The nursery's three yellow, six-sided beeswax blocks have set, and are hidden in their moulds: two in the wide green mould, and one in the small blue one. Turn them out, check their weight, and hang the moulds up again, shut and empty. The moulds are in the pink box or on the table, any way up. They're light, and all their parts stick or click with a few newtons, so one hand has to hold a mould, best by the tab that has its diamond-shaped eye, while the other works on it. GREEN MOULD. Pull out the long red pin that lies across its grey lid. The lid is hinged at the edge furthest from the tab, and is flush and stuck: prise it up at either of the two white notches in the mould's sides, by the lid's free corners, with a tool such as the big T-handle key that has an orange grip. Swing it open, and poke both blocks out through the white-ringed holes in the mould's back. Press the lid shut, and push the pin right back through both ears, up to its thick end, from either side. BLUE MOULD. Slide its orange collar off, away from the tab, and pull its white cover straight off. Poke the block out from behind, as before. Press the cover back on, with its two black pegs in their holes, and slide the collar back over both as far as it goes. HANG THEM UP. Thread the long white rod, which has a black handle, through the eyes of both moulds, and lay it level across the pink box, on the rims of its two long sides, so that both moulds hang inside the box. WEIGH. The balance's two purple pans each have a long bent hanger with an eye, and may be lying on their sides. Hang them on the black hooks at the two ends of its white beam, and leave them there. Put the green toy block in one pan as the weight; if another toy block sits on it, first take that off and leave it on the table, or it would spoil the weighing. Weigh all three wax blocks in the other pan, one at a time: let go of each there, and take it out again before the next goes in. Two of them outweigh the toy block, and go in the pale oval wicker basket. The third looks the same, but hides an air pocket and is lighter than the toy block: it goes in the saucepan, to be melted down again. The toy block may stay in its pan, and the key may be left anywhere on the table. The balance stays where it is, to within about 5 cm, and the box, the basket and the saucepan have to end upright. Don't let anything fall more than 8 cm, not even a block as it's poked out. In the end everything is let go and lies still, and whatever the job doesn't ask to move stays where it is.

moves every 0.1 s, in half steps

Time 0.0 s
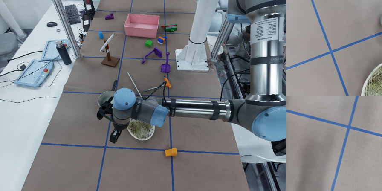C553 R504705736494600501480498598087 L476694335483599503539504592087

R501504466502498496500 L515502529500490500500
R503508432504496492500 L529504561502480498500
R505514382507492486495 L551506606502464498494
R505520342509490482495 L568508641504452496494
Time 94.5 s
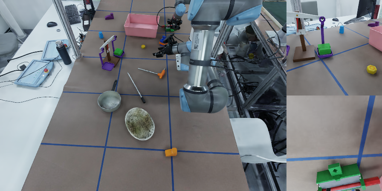C553 R574729629497580561401491507042 L527716516428552546554500584077

R522504549515438477500
R511502528507464488500
R505500514504482494500
R502500508502492498500
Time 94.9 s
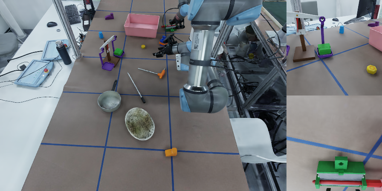C553 R577729634488577563402500481042 L527716516428552546554500584077

hold
hold
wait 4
R500528492
R501554484
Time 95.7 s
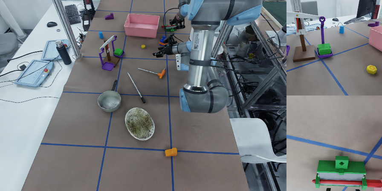C553 R577730635487576563402501479042 L527716516428552546554500584077

R501584488
R500604494
R497602512
R493594528
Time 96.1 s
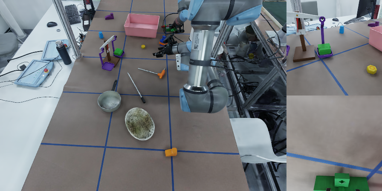C553 R577741634487577563402500480042 L527716516428552546554500584077

R493574534
R492558538
R493538528
R495524520
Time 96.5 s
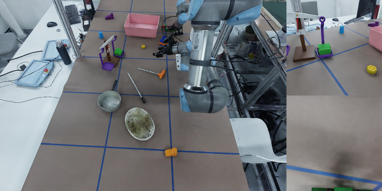C553 R576748638487577563402500480042 L527716516428552546554500584077

R497514512500500500460
R498508508500500500460
R500504506500500500460
R500502504
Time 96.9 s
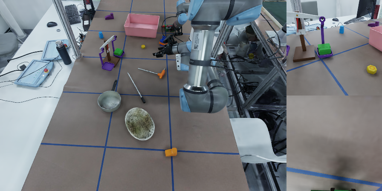C553 R576749638487577563402500480029 L527716516428552546554500584077

R500502502502500500471
R500500502502500500471
R500500502502500500471
hold
